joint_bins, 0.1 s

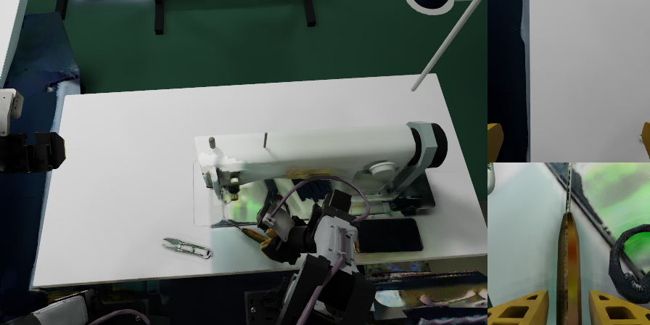R joints -28 73 23 -49 -40 -85, 150 -174 23, 19 63 -75, 83 -52 -22, 25. L joints 13 77 98 -83 7 13, 276 259 309, 48 0 -88, -2 -100 0, 94. Camera -29 -103 885, 41 -3 -91, -7 -100 0

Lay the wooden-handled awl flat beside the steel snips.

129 128 128 128 127 128 4 128 128 128 128 128 128 255
